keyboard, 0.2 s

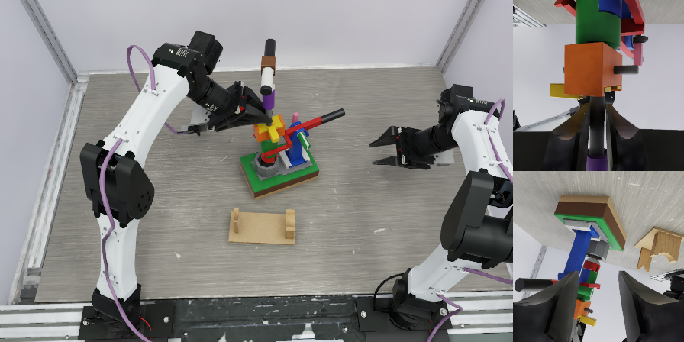R 275 799 516, -48 85 23, 2 27 -96, 39. L 10 704 548, 69 72 -6, 8 1 100, 14. Camera 959, -1 86 51, 100 1 0

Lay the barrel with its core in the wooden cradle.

L> r1 x14
